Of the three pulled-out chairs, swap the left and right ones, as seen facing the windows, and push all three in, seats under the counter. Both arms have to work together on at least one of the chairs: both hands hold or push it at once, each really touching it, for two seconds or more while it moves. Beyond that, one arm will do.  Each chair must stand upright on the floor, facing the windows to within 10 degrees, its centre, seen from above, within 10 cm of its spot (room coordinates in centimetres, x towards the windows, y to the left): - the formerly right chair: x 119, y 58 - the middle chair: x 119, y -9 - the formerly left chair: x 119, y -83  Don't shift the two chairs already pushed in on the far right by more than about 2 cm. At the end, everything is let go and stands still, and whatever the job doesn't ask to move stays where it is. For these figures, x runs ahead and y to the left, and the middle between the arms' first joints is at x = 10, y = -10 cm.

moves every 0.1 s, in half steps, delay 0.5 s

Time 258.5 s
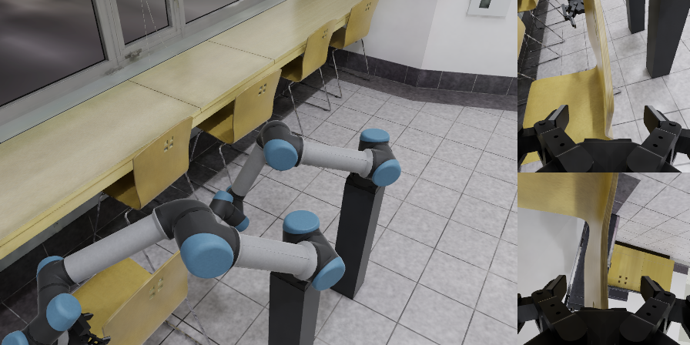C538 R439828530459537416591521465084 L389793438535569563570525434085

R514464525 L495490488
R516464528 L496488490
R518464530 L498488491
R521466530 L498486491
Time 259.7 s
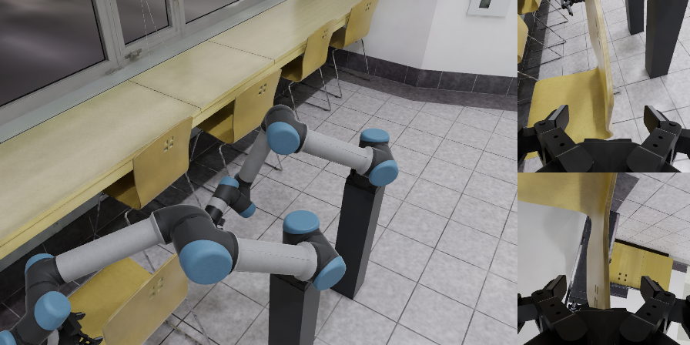C538 R445816539459537416591521465084 L386785433535569563570525434085

L501508502
L501506502
hold
hold
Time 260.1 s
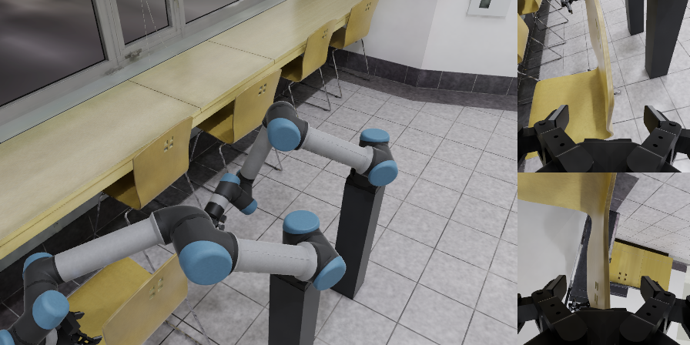C538 R446814541459537416591521465084 L386784433535569563570525434085

hold
hold
L499502498497498500500
L499512496496494498500
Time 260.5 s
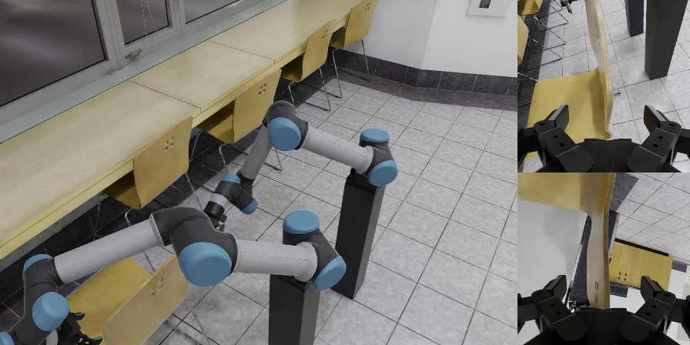C538 R446814541459537417591521465084 L386785433536568564571525434085

L495524491492486497500
L493540485488478495500
L493556480483468493500
L492572475481458493500
L494584471478450490500
L495594467475442490500
L500602466475434487500
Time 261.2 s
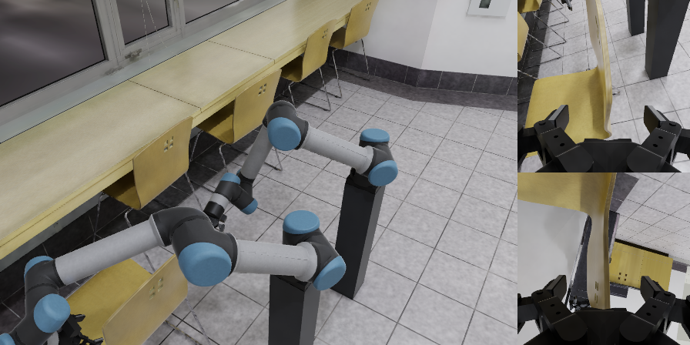C538 R446814541459537417591521465084 L386787433535568564572523435085

L507606465475428487500
L514606467477422486500
L521604469480418486500
L529600472483414486500
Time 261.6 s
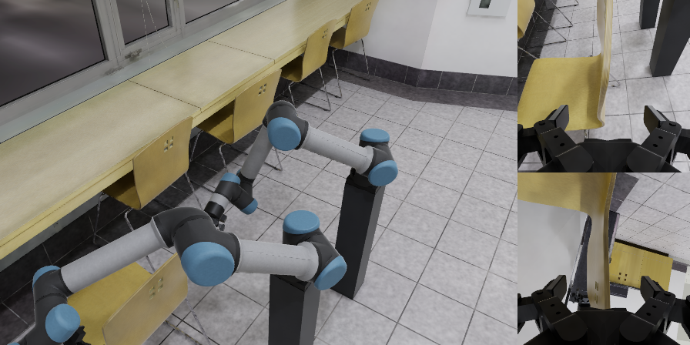C538 R446814541459537417591521465084 L385797430528572564582516446085

L537592476485414486500
L544582480488414486500
L551572485491414489500
L556560491494418490500
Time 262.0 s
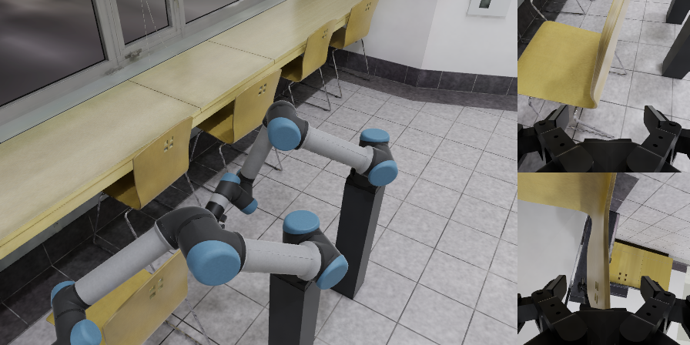C538 R446814541459537417591521465084 L386810426514577562595506470085

L560548496498422491500
L560538499501426492500
L558528503503434495500
L554518504505440496500
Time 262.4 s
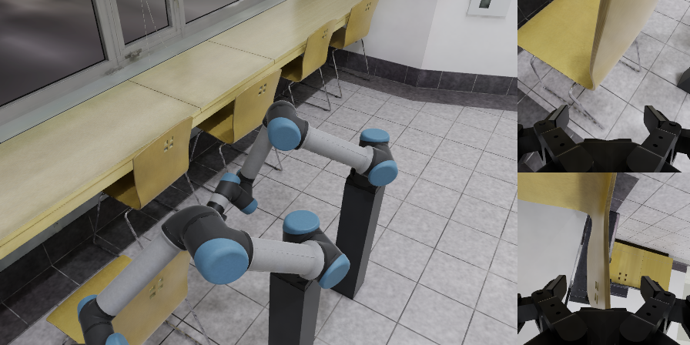C538 R446814541459537417591521465084 L390823423498581559600499505085

L546510505503450497500
L538504504503460497500
L528498502502470499500
L517496501502482499500
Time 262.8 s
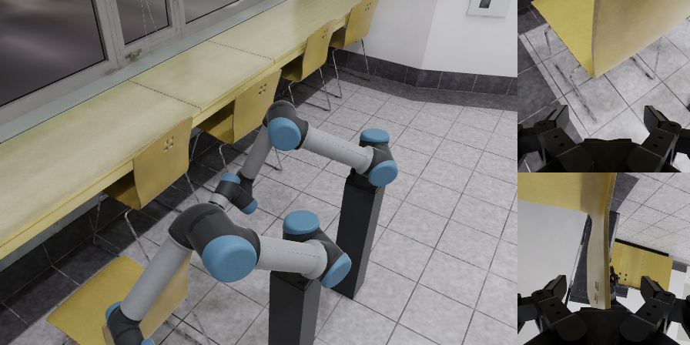C538 R446814541459537417591521465084 L397831423483582554593495537085

L508494501501488502500
L503492500
L500492497
L497490497
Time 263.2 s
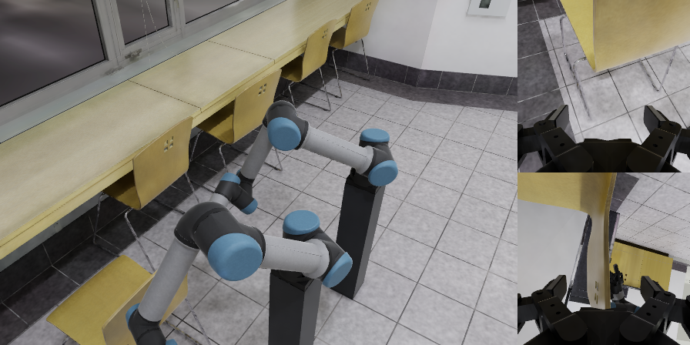C538 R446814541459537417591521465084 L403834424473582551582493556085

L497490497
L497492497
L497494497
L499496498
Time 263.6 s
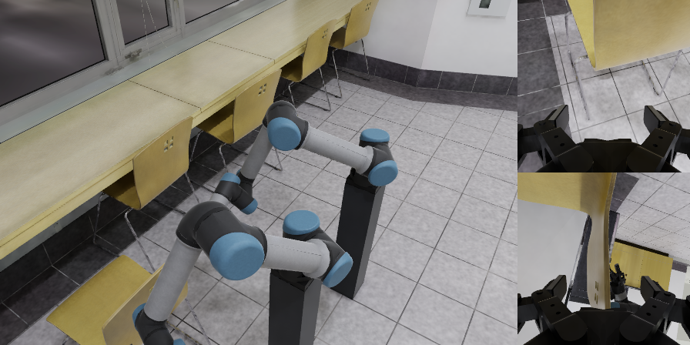C538 R446814541459537417591521465084 L405834424470582550579492561085

hold
hold
hold
hold
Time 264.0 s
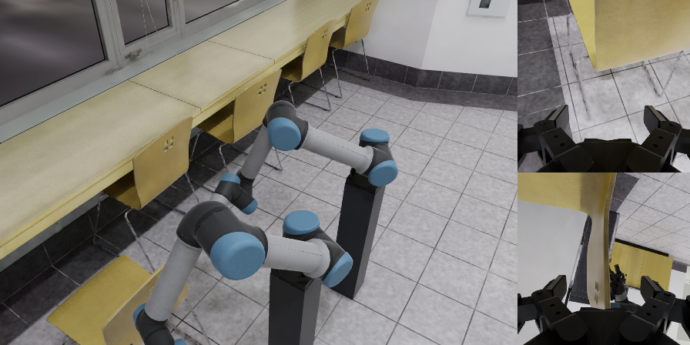C538 R446814541459537417591521465084 L405833424469581549578492562085

hold
L500504503
L498512507
L495524515498498501500
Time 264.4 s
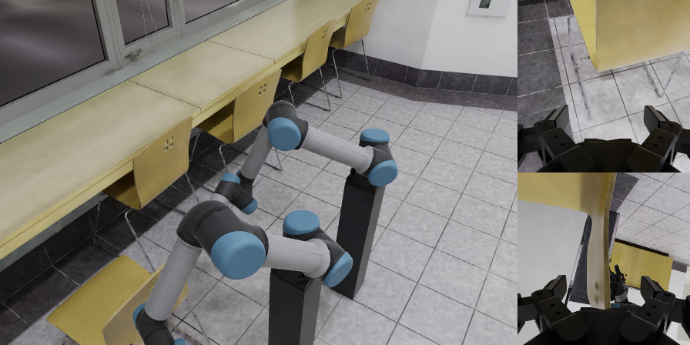C538 R446814541459537417591521465084 L405833424469581549578493562085

L492538528498496501500
L489554542497492503500
L489568555497490503500
L490578567498488504500
L492584579498486507500
L496588590499484508500
L502588599501482510500
L511584607501482510500
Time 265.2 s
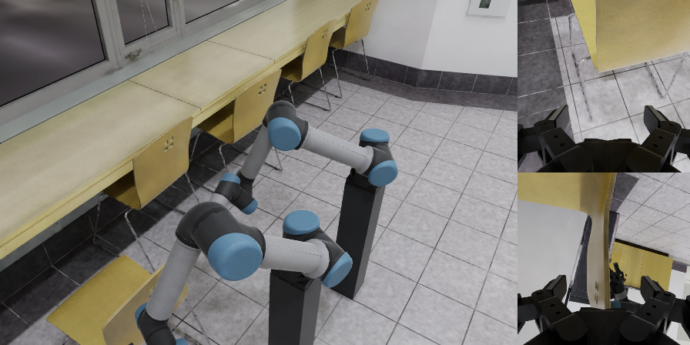C538 R446814541459537417591521465084 L404836426467581548577494563085

L519578613502482511500
L526570618503482513500
L536562620506482513500
L542552622507482515500
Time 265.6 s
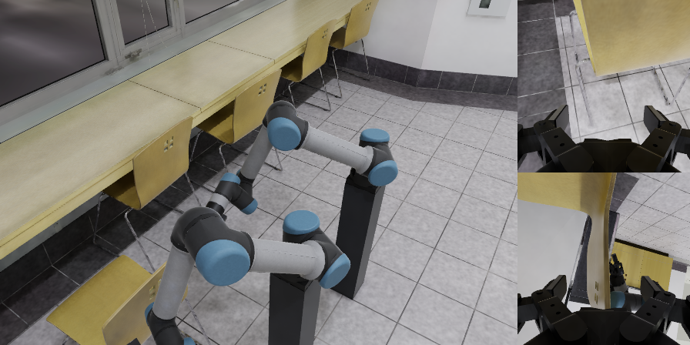C538 R446814541459537417591521465084 L402845434462581545574497568085

L550540618510482515500
L556530616510482515500
L559518610512484514500
L562510605512484514500
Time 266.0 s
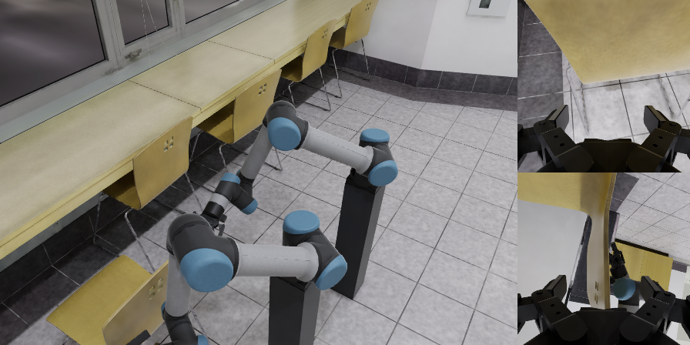C538 R446814541459537417591521465084 L404854447455579542568500573085

L563502597512486514500
L559496586513488512500
L556492576512490511500
L551490565511492509500
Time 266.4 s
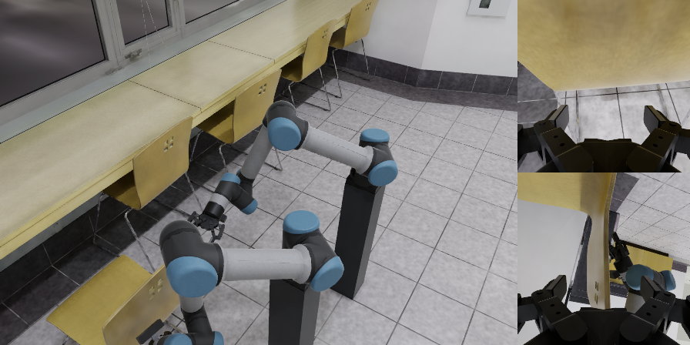C538 R446814541459537417591521465084 L409859461446574541562502578085

L542490551509494508500
L533494538507496505500
L522498526
L516500515
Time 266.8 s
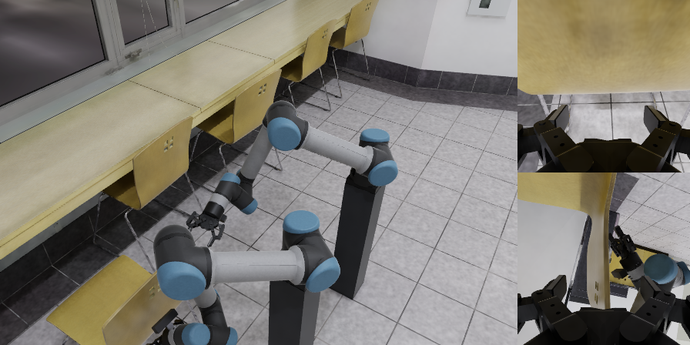C538 R446814541459537417591521465084 L415859472440569541557502582085

L511502509
L508504506
L507504505
L504506505
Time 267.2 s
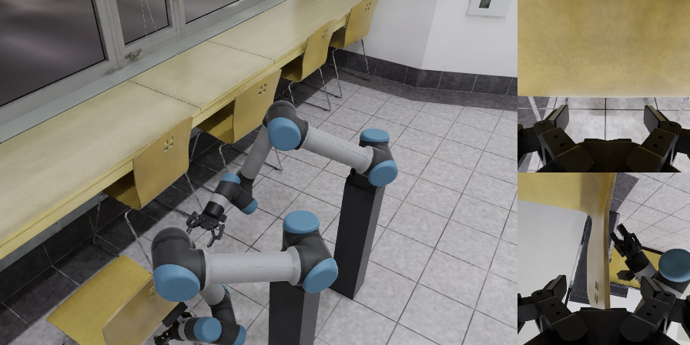C538 R446814541459537417591521465084 L420857478436565541555501584085

L504504505
L503504503
hold
hold
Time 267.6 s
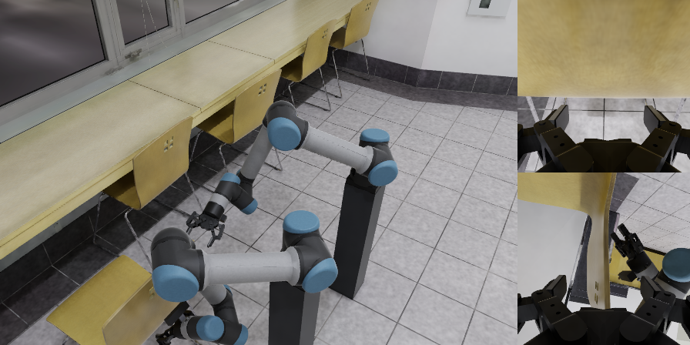C538 R446814541459537417591521465084 L421857479435564541554501584085

hold
hold
hold
L490498506
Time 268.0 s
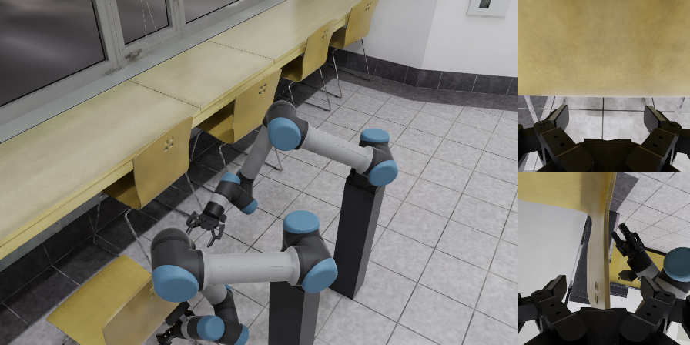C538 R446814541459537417591521465084 L422857480436564542555500584085

L481498514
L470498521
L464498526
L458498528
L457496530
L455496531
L458494528
L456494528
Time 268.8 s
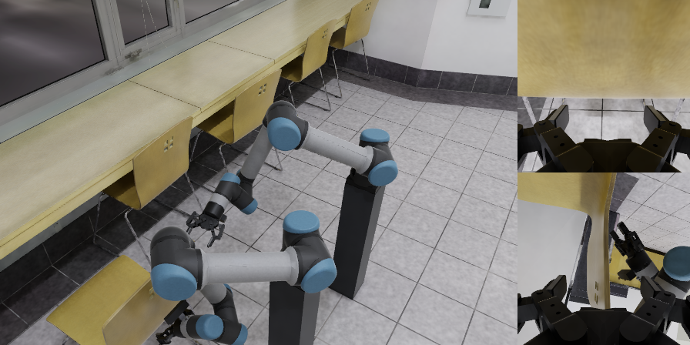C538 R446814541459537417591521465084 L420858481436564542555500584085

L454494527
L453494525
L451494526
L450492528
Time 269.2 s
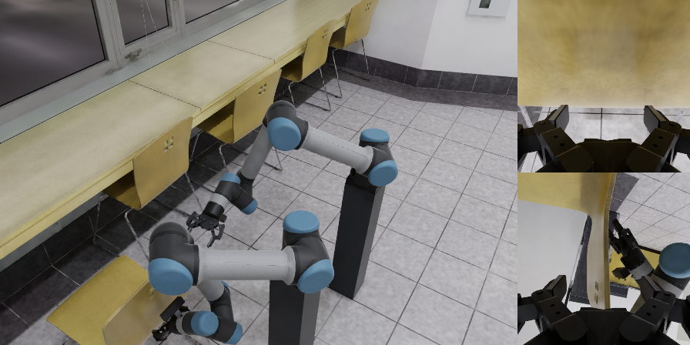C538 R446814541459537417591521465084 L416858485436565542555500584085

L448492529
L448492529
L450490528
L449490526
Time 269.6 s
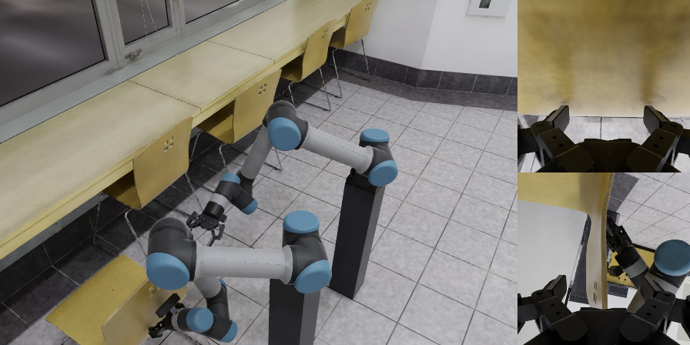C538 R446814541459537417591521465084 L412858488436565542554500584085

L449490526
L447490527
L447488527
L446488529
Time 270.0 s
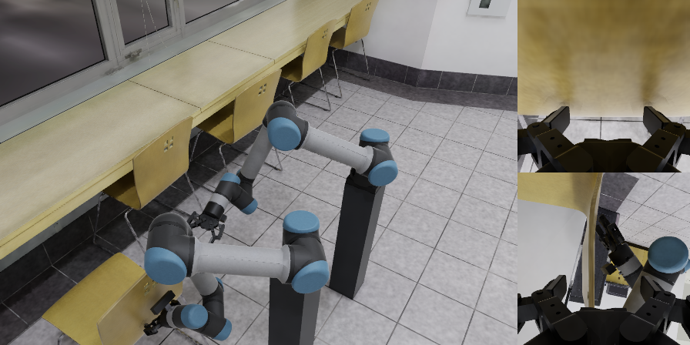C538 R446814541459537417591521465084 L407859491436565542554500584085

L446488529
L446488529
L448488529
L448488529501502504500
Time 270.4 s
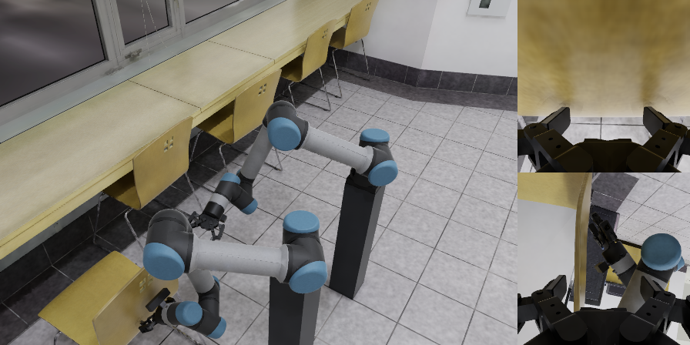C538 R446814541459537417591521465084 L402859494436565542554500584085

L448488529
L448488529
L446488529
L446488529
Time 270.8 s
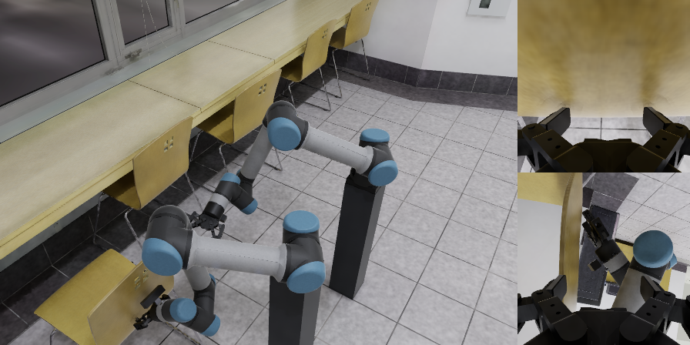C538 R446814541459537417591521465084 L397859497436565541554500584085

L446488529
L446488529
L448486529501500504500
L448486529
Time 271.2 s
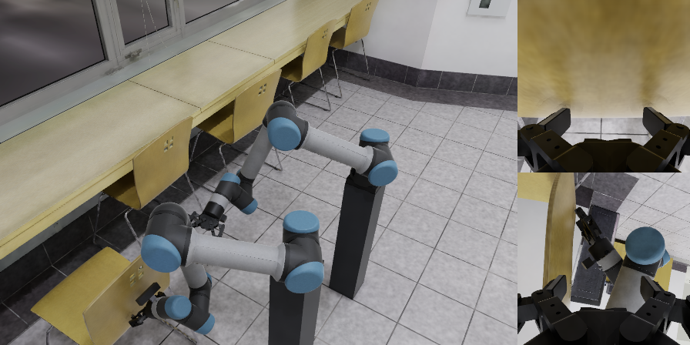C538 R446814541459537417591521465084 L393859500436565542555499584085

L447486530
L447486530
L447488530
L447488530501500504500
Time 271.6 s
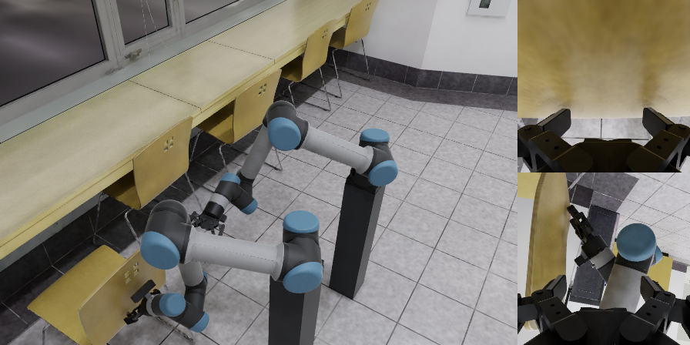C538 R446814541459537417591521465084 L388859503436565542555499584085

L447488530
L447488530
L450488530
L451490529501502504500
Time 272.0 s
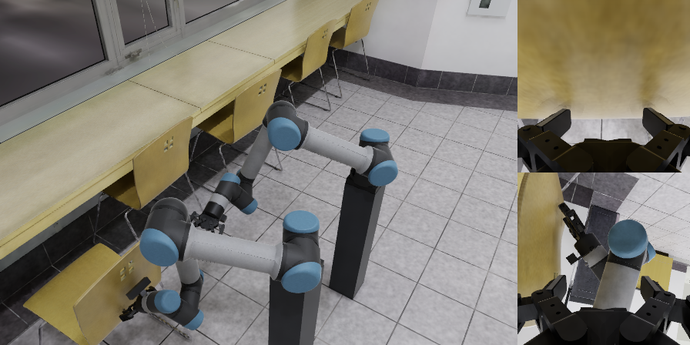C538 R446814541459537417591521465084 L383859506436564542555500584085

L451490529
L451492529
L450492530
L451494532
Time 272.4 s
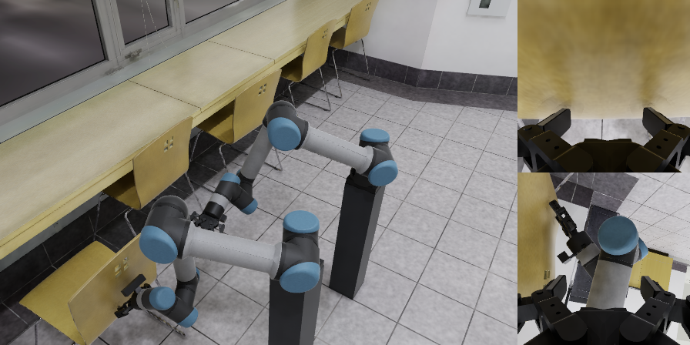C538 R446814541459537417591521465084 L377859509435564542554500584085

L451494532
L451494532
L452494531503500503500
L454494529
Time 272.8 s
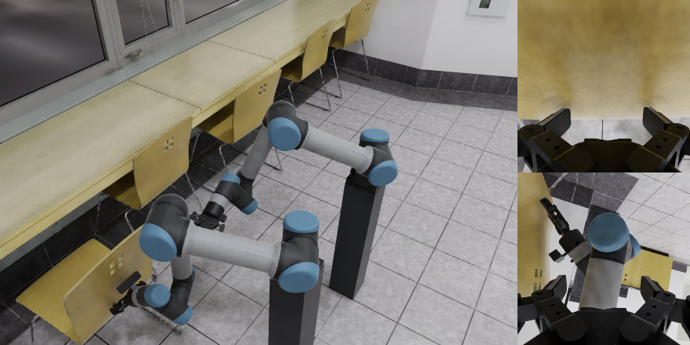C538 R446814541459537417591521465084 L372858512435563543555500584085

L454494529
L452494531
L452494531
L452494531
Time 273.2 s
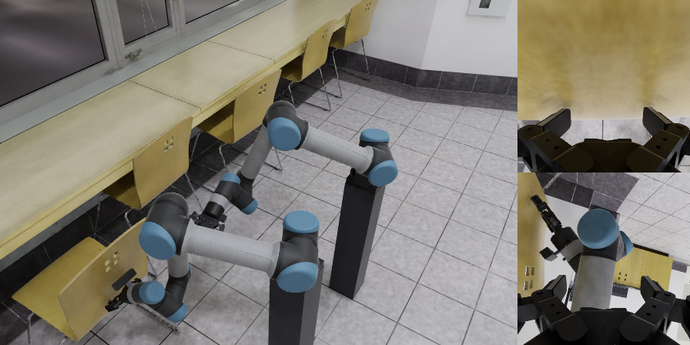C538 R446814541459537417591521465084 L367858516435563543555500584085

L451494532
L451494532
L452494531501502504500
L454494529
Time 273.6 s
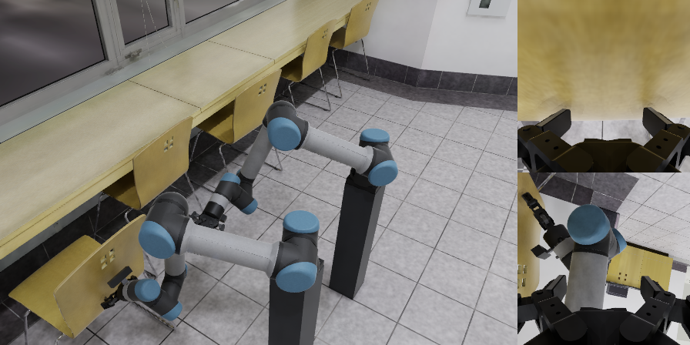C538 R446814541459537417591521465084 L362858519435562543555500584085

L454494529
L452494531
L452494531
L451494532
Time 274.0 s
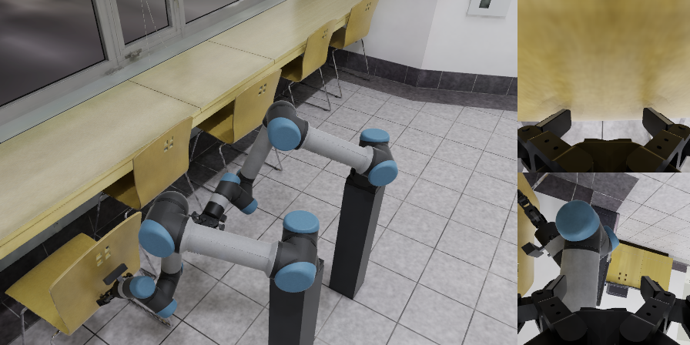C538 R446814541459537417591521465084 L357858522435562543555500584085

L451494532
L451494532
L454492529
L454492529
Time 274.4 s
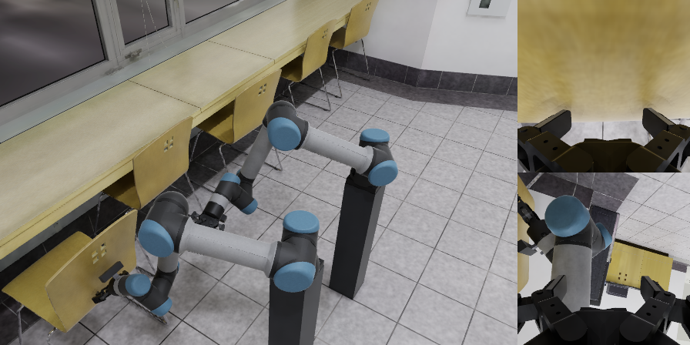C538 R446814541459537417591521465084 L352858525434561544555500583085

L454492529
L452492531
L454492532
L452492534
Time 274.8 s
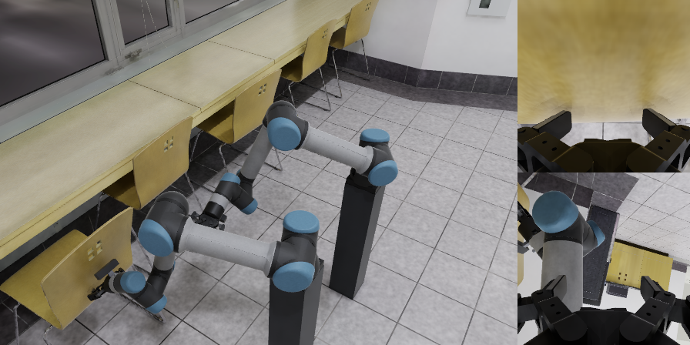C538 R446814541459537417591521465084 L347858528434561544555500583085

L452492534
L451492532
L452492531
L452492531
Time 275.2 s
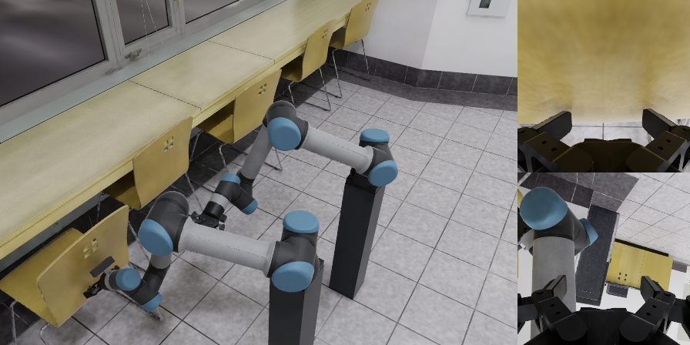C538 R446814541459537417591521465084 L343858531434561544555500583085

L452492531
L452492531
L454492532
L454492532
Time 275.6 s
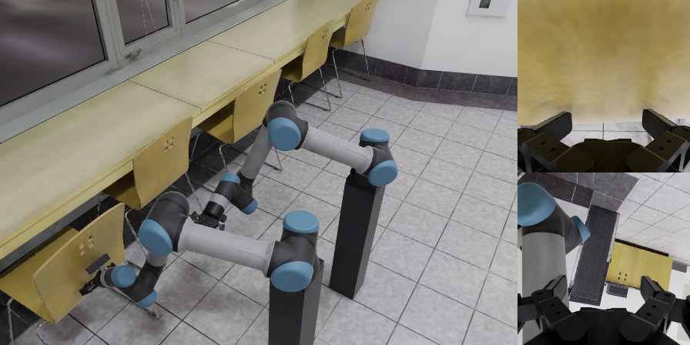C538 R446814541459537417591521465084 L338858535434561544555500583085

L454492532
L452492531
L455492531
L454492532
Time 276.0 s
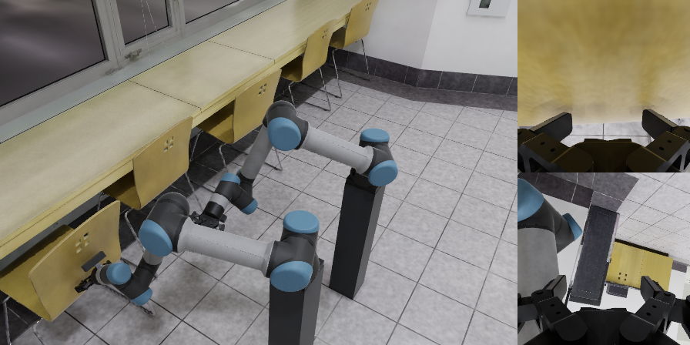C538 R446814541459537417591521465084 L333859538434561544555500583085

L454492532
L454492532
L454492532
L454492532
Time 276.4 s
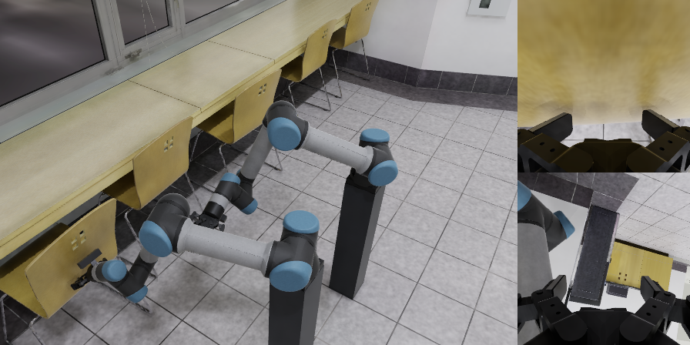C538 R446814541459537417591521465084 L328859541434561544555500583085

L454492532
L454492532
L455492531
L455492531
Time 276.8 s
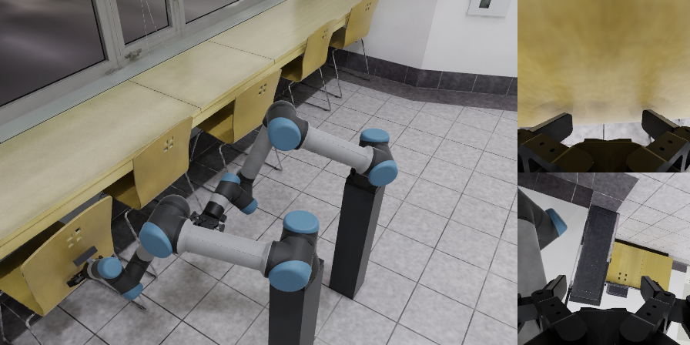C538 R446814541459537417591521465084 L323858544434561544555500583085

L455492531
L455492534
L455492534
L455492534
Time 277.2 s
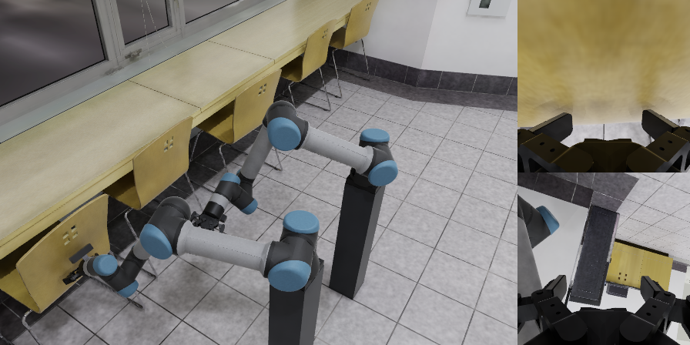C538 R446814541459537417591521465084 L318858547434561544555500583085

L455492534
L454492532
L457492532501502502500
L466492525
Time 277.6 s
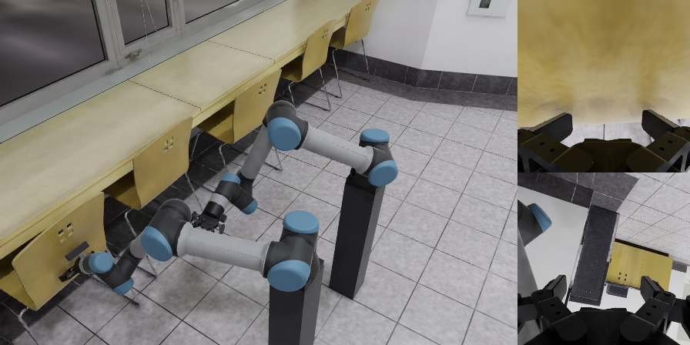C538 R446814541459537417591521465084 L313859550434561544555500583085

L476492518
L495492507
L510492496
L524492487
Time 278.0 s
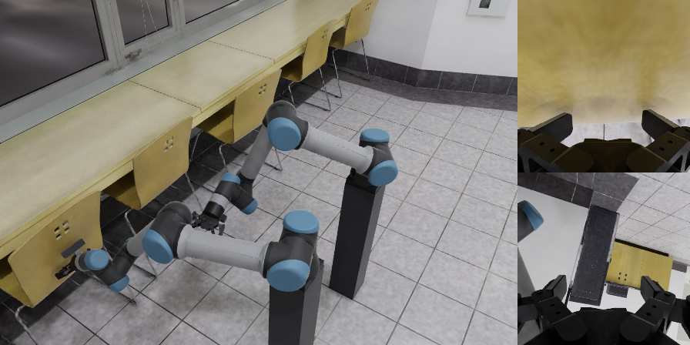C538 R446814541459537417591521465084 L308859554434561544555500583085

L531490481
L534488478
L536488474
L533486474
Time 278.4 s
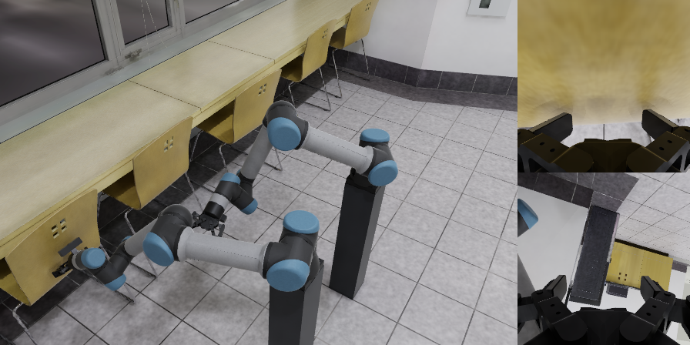C538 R446814541459537417591521465084 L305859555434561544556500583085

L529478475
L524468476
L523460478
L523454478
